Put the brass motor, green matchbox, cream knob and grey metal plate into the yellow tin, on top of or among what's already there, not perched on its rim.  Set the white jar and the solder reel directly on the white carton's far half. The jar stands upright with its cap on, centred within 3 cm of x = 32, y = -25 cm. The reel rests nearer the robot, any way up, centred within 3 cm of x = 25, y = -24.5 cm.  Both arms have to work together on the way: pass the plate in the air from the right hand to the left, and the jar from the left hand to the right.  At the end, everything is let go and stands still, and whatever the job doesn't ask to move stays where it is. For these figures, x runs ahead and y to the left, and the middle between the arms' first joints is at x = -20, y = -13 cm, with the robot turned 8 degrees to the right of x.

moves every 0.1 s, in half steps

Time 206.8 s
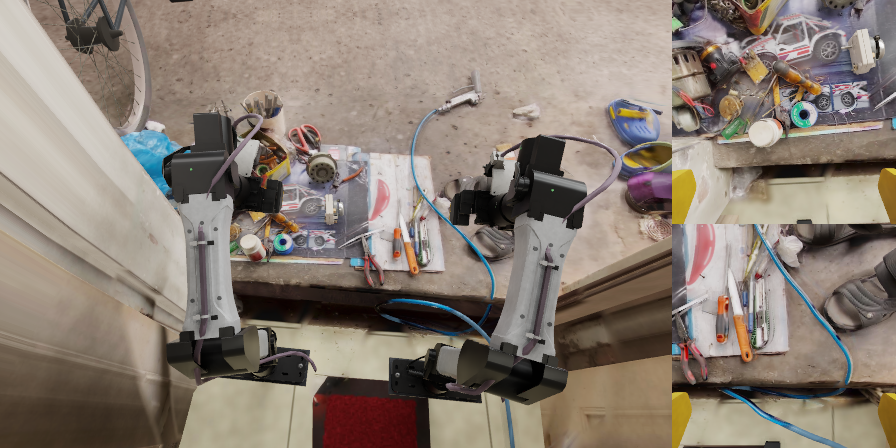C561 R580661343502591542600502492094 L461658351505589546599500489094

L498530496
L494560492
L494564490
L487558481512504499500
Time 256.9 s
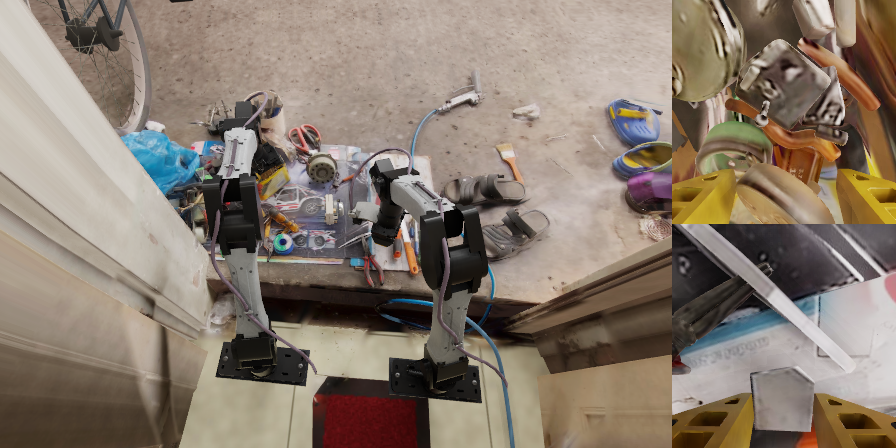C561 R539727365500600499534501594029 L457716411511595529583475549051

R487466515510500504490 L531358511531498473515
R487472513508500502490 L531360513531498477515
R487474513508500502490 L531360515531498479515
R487474513510500502490 L531360515531498479515
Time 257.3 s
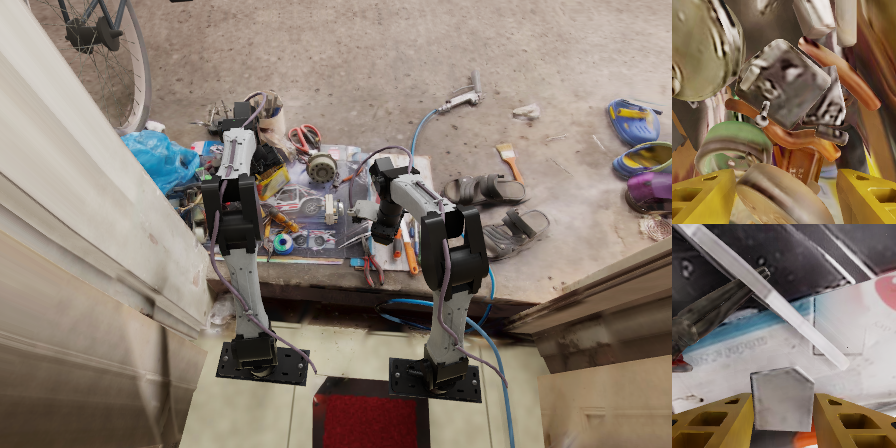C561 R539726365500600499533501594029 L457716411512595529583475549051

R488476511508500504490 L531360515531498479515
R488476511508500504490 L531360515531498479515
R490476510508500502490 L531360515531498479515
R482456509511502516490 L536354498534500462515
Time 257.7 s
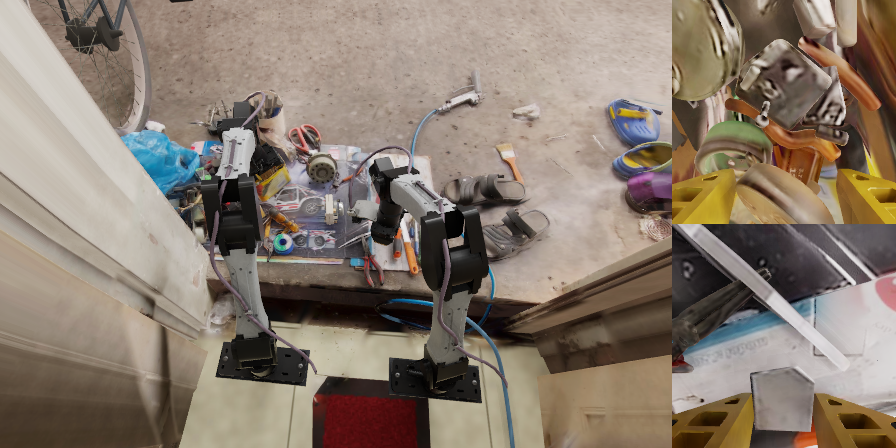C561 R539726365500600499533500594029 L457715410514595528582473550051

R482456509511502516490 L534358498534502464515
R484458509509502516490 L534360502533502468515
R480450505509502524490 L540360494532504460515
R472438505510502538490 L547358478534508448519
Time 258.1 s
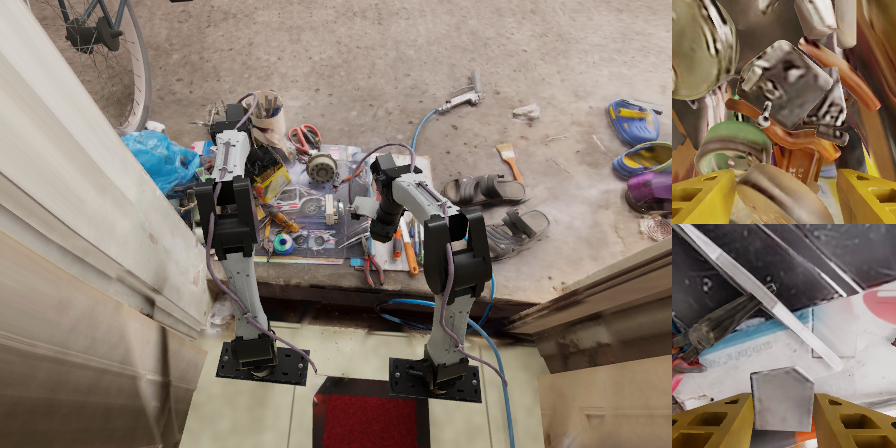C561 R536722366493600502534500594029 L457713406522593530578465551051

R478442507510502534490 L547360480534508452519
R476438503510502540490 L555360473534510446519
R468442503508500546490 L559362471535512440523
R472452501508500538490 L557366481536512446523
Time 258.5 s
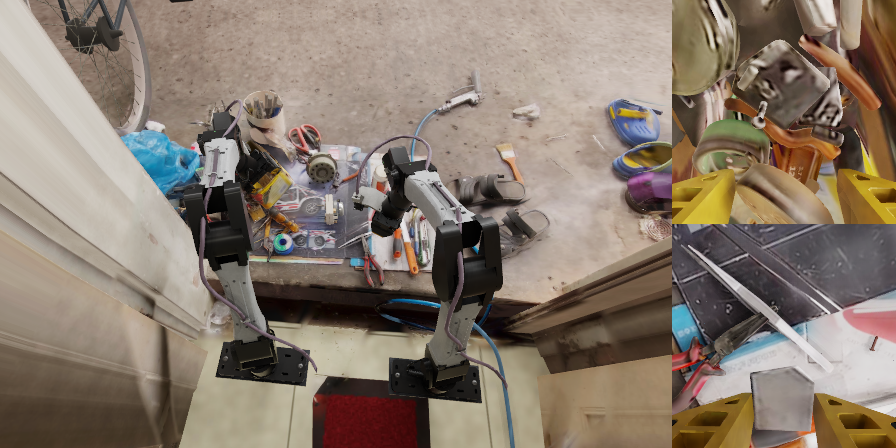C561 R534714367477597506537503593029 L458710400536588532571452552052

R468450503508498544490 L563366473533514438523
R464448504508498548490 L569370467535516432526
R470458501506498540490 L567372477535516438526
R466450502508498544490 L575372467533518432526
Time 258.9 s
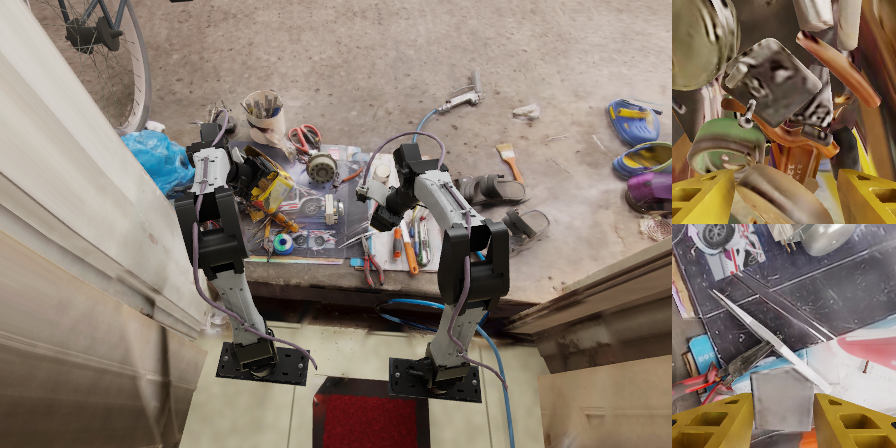C561 R531709368460591509538507592029 L462704395553577537560436547064

R460446506508500548490 L576372458533518428530
R456440508509502556490 L557426437519516437507
R452436510509502560490 L539486434503514440506
R448436508505502562490 L533494440505512444500
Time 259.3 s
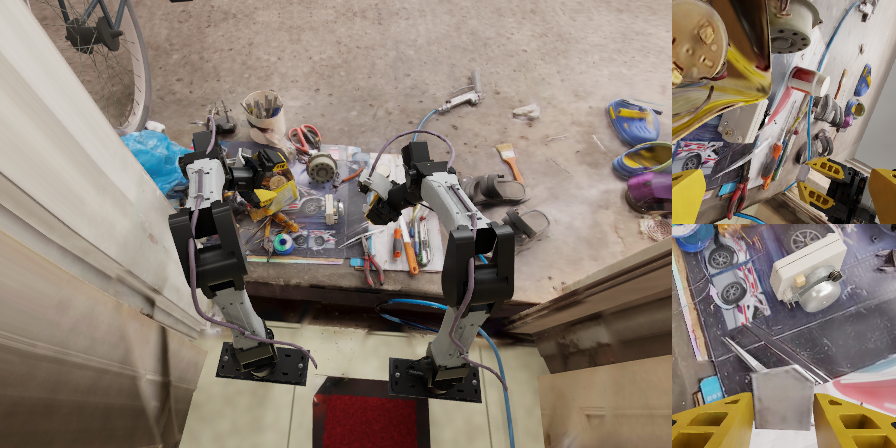C561 R526704372440579515537510592029 L471693385577552538537416540085

R444436507505502562490 L537476444515512445500
R442434507503504562490 L540464446522512447500
R440434505501504562490 L546464454522512447500
R440436503499502564490 L550470462519512445500
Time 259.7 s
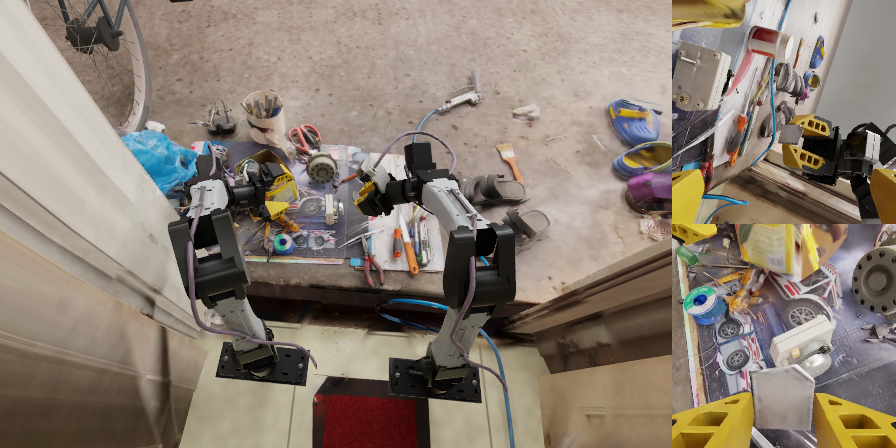C561 R518697377422558524536511593029 L478691377588527539516405529086

R438442497497502562490 L561478479508510456500
R438450491493500560490 L570484489488510463500
R451462480484498545490 L557492487467508470500
R449472474480494541490 L530506489455502476500
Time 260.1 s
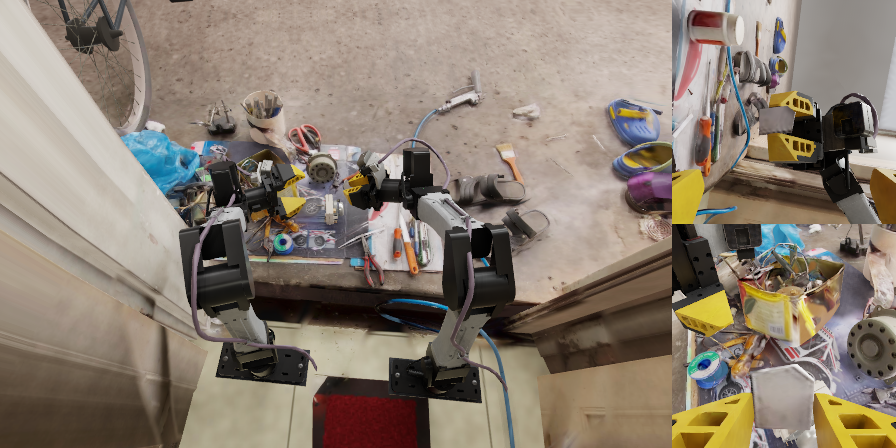C561 R511691381411534530536514592029 L487687377593510536503402518086

R451476484488496539490 L508510494465500486500
R451486486486496537490 L502504500484500493500
R457506482477494529490 L500502502494500498500
R463524486473494519490
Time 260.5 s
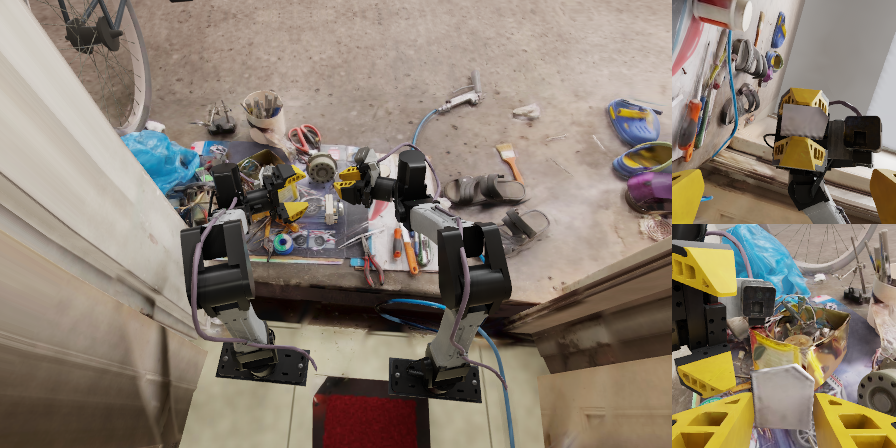C561 R505686382406517531533515593029 L488688376593509535498405530086

R469528487475494513490
R472520491482496511490
R474518493486496511490
R474520493488496511490
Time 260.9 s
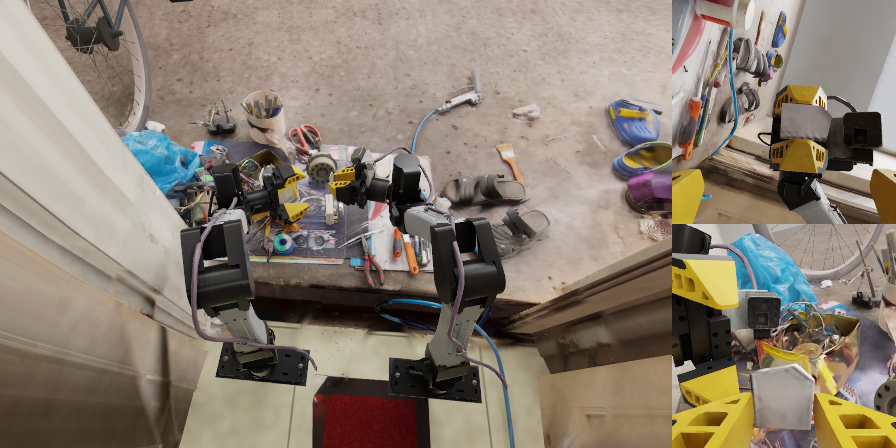C561 R502686382405511530531520593029 L488688376593509535498405531086

R474524495486498509490
R480524493486498505490
R486522493488498503490
R492518494492498500490
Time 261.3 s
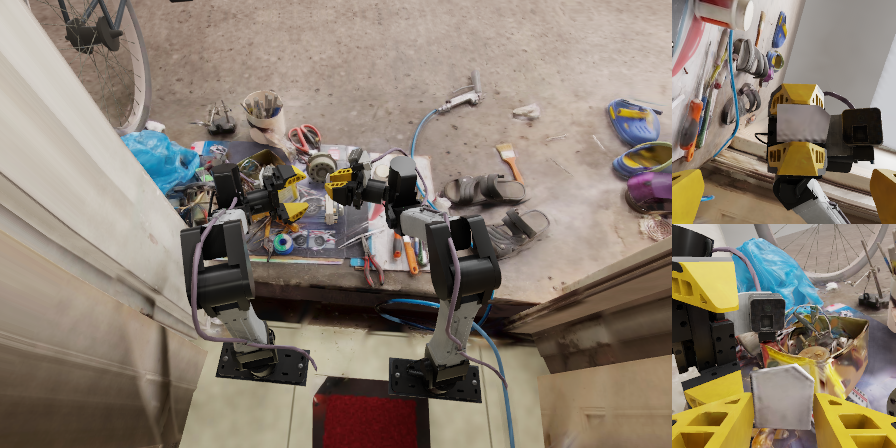C561 R500686382405510528530523593029 L488688376593509535499404529086

R492518494494498500490
R492518494494498500490
R492518494494498500490
R492518494494498500490
R492518496494498500490
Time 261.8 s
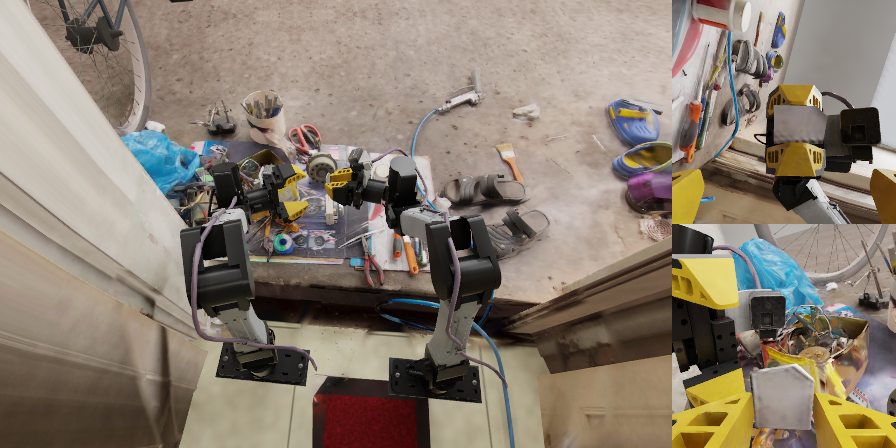C561 R500687382405510528530524592029 L488687376593509535499404528086

R492518496494500500490
R494516496 L500504500
R494510496
R494510496
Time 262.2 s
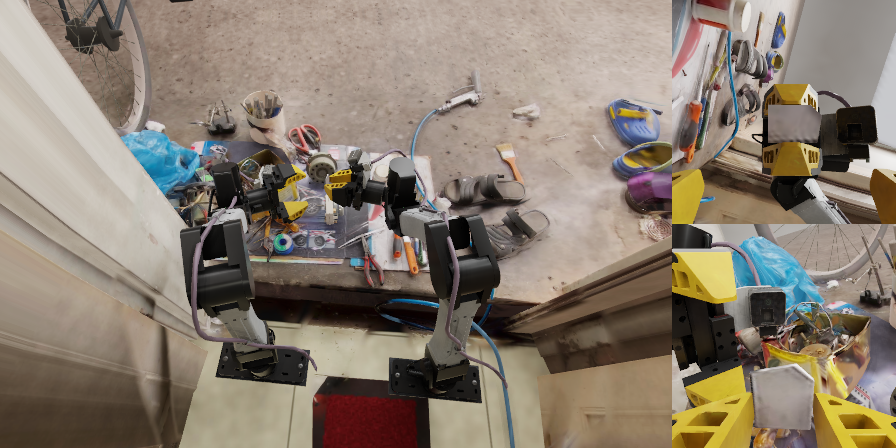C561 R499687382405510528530525592029 L488687376593509535499404528086

R494510496
R494510496
R494510496
R494510494
R496510496
R498506500
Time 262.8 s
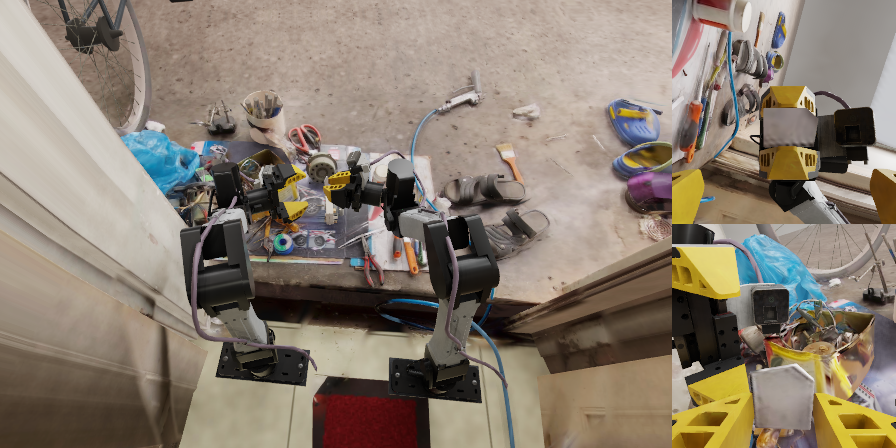C561 R499688381404510527529526592029 L488688376593509535499404528086

hold
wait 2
L522504509
L541508516
L543514512490498496500
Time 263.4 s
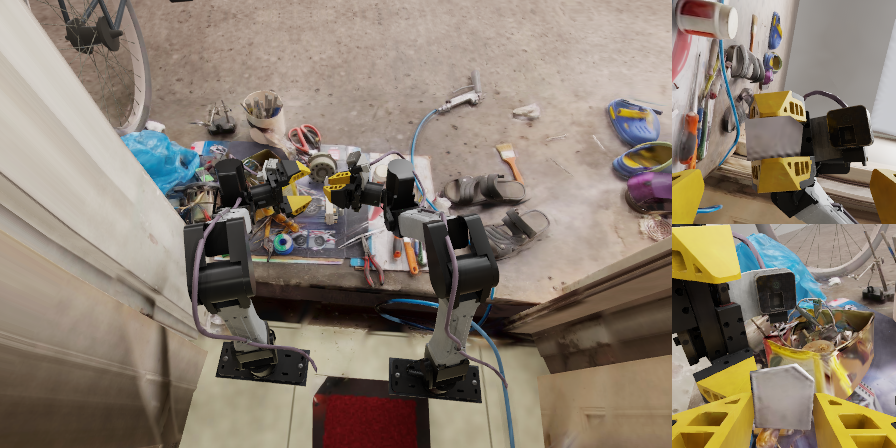C561 R499689381404510528529526592029 L491686378594508534501402519086

L538526508478496495496
L531524511478494495500
L529518511484494497500
L520516507486494499500
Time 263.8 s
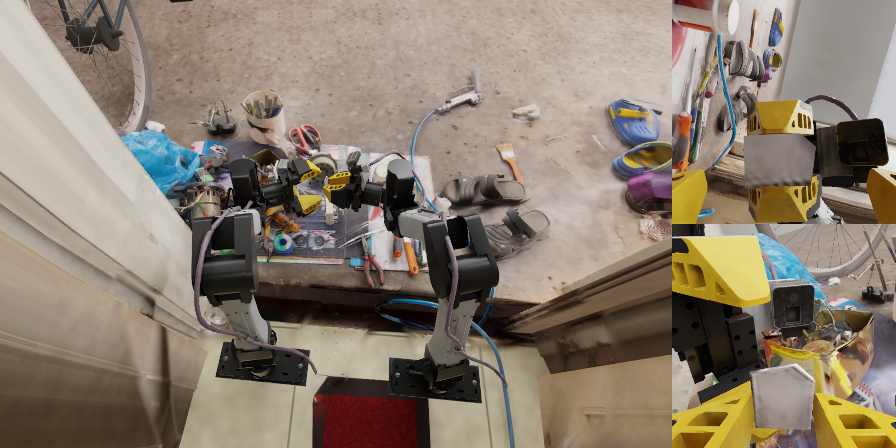C561 R499689381404510528530526592029 L497687380594508534500403524082

L516516505488494499494
L514514505492494498494
L516514505492496498500
L516516503490496498500
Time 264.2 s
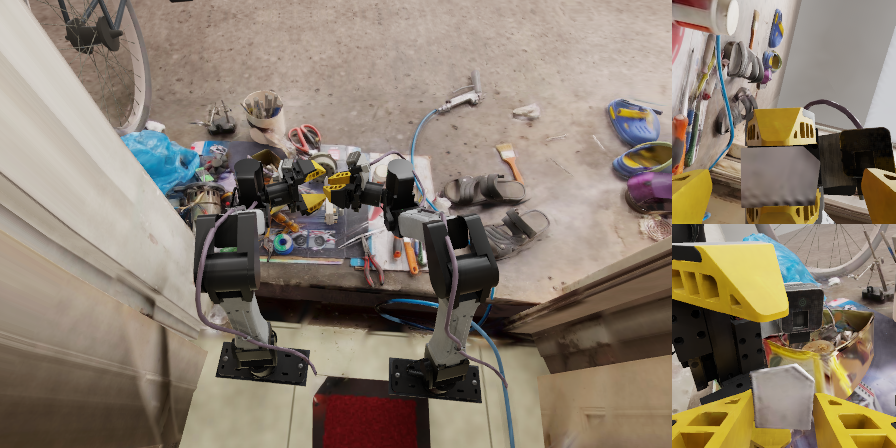C561 R499689381404510528530526592029 L499688381594508534499403526077

L516514505492496500500
L514510505494496500500
L508508504496496500500
L502508504496494500500
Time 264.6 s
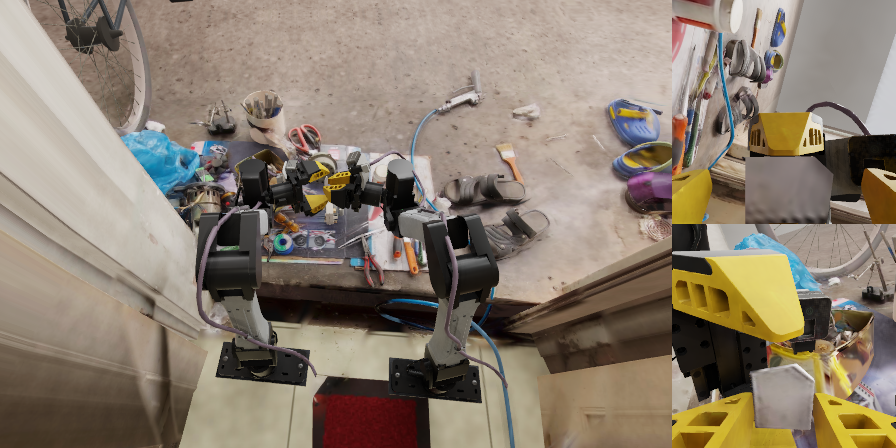C561 R499689381404510528530526592029 L501689381594509534499404527077

L500506504496496500500
L502506502
L502506502
L502506502
L502506500
L500504502
L500504502
L500504502
L500504502
L502504502
L500504500
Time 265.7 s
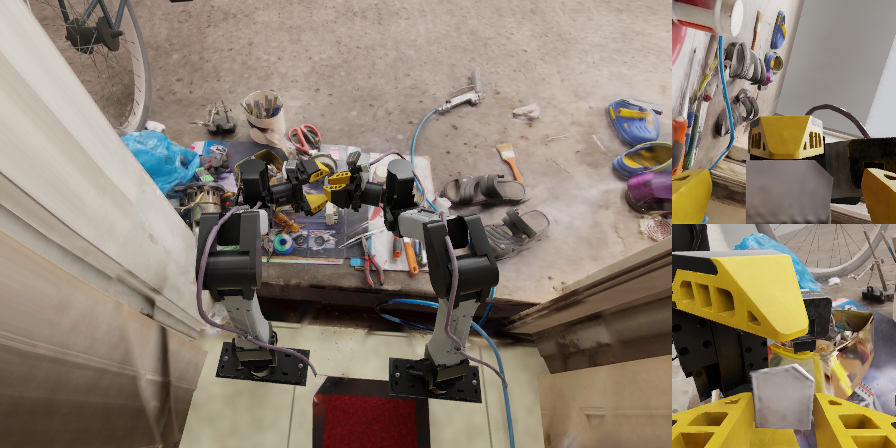C561 R499689381404510528530526592029 L501689382593509535499404527077

hold
hold
hold
hold
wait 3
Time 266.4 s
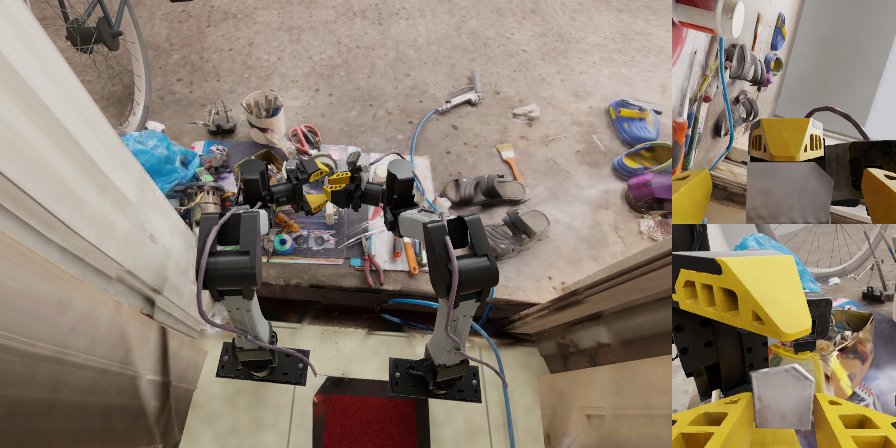C561 R499689381404510528530526592029 L501689382593509535499404528077

hold
hold
hold
hold
hold
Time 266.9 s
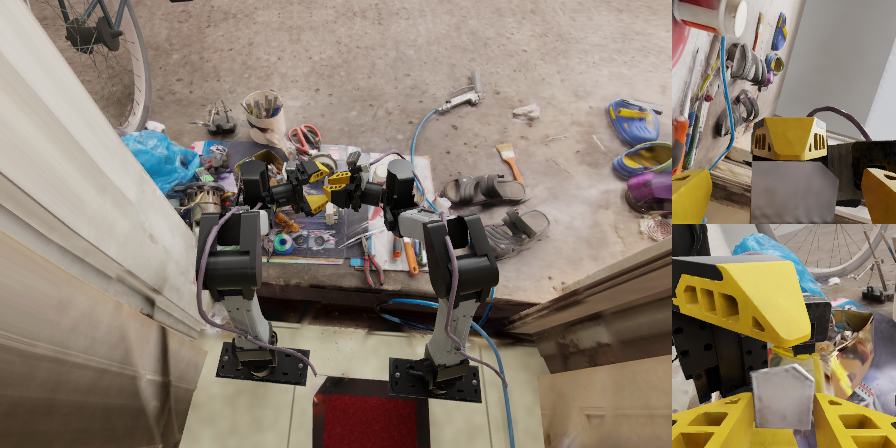C561 R499689381404510528530526592029 L501690382593510535499404529077

L502498500500500500460
L502498500500500500460
L500498500502500500460
R502492500 L502500498500500500460
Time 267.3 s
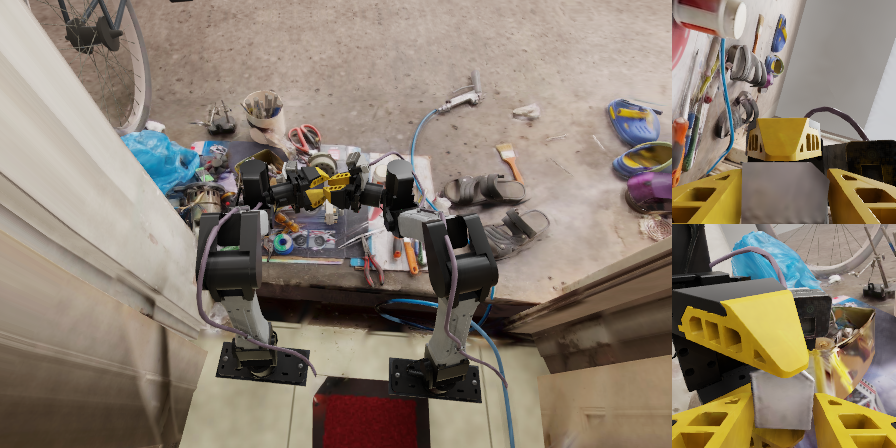C561 R499690381404511527529527592029 L501690382593510536499404529041

R502492500 L502500498500500500461
R500494500 L502500498500500500461
R500494500
R502494500
R502492500
R500492500
R502494500
R502494500
R502492500
R502492500
R502492500
R502492500
R502492500
R502492500
R502492500
R502492500
R502492500
R502492500
R500494500
R502494500
R500494500
R500494500
R500494500
R500494500502500500517
